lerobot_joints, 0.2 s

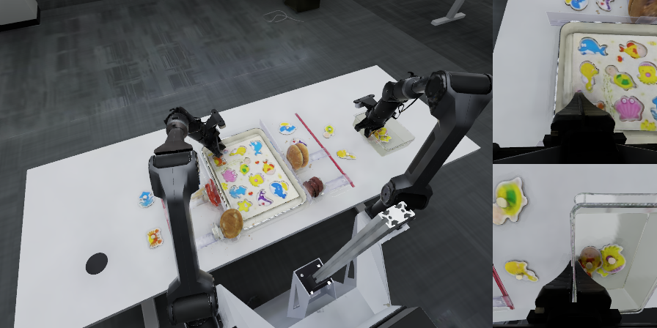R joints -32 107 -56 -2 39 -30, 279 -475 42, 0 -7 -100, -3 -100 7, 2. L joints -14 138 -109 -39 62 88, 461 54 41, 0 -53 -85, -100 -3 2, 0. Camera -97 217 748, 52 -24 -82, -43 -90 0
{"right_j1.pos": -31.8, "right_j2.pos": 107.0, "right_j3.pos": -55.7, "right_j4.pos": -2.1, "right_j5.pos": 39.3, "right_j6.pos": -29.9, "right_grip.pos": 2, "left_j1.pos": -13.9, "left_j2.pos": 137.9, "left_j3.pos": -109.3, "left_j4.pos": -38.7, "left_j5.pos": 62.2, "left_j6.pos": 88.4, "left_grip.pos": 0}

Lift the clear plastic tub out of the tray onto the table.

{"right_j1.pos": -31.9, "right_j2.pos": 108.0, "right_j3.pos": -54.8, "right_j4.pos": -2.9, "right_j5.pos": 38.2, "right_j6.pos": -29.8, "right_grip.pos": 0, "left_j1.pos": -14.3, "left_j2.pos": 138.1, "left_j3.pos": -109.8, "left_j4.pos": -39.6, "left_j5.pos": 62.4, "left_j6.pos": 88.6, "left_grip.pos": 0}
